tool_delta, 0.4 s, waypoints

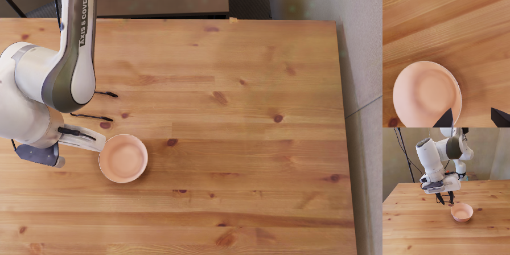R -263 859 160, 27 96 -6, -93 28 22, 49. Camera 954, 0 97 23, 100 1 0

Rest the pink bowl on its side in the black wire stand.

R505491560502501500501
